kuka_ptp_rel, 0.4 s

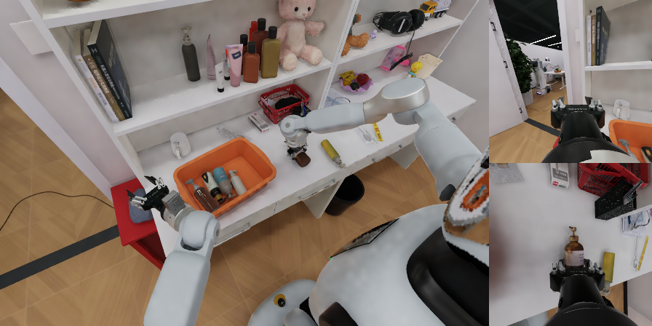R joints 16 54 -88 73 144 -37 65, 543 -371 26, 8 -41 -91, -8 -91 41, 60. L joints 50 -41 9 -113 -57 11 -65, 614 322 266, 93 33 -18, 33 -94 -7, 68. Camera 86 246 895, 51 -33 -79, -55 -84 0

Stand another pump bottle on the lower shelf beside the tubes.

R: PTP_REL {A1 0.14, A2 -0.12, A3 0.02, A4 0.18, A5 -0.03, A6 0.10, A7 0.08}
R: GRIP(19.2)
L: GRIP(68.5)
